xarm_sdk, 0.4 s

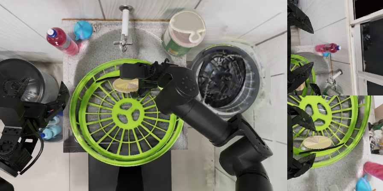R 378 -13 -8, -6 43 -90, 100 -4 -8, 78. L 382 245 201, 81 -7 -58, -11 -99 -3, 95. Camera 308 -10 853, 2 -6 -100, -1 -100 6
right.set_servo_cartesian([378.2, -12.9, -8.1, -174.7, -25.0, 85.3])
right.set_gripper_position(699)
left.set_servo_cartesian([382.4, 244.9, 201.3, -177.0, -54.2, -8.9])
left.set_gripper_position(850)

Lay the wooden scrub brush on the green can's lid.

right.set_servo_cartesian([378.4, -2.2, -46.0, -171.2, -25.3, 85.4])
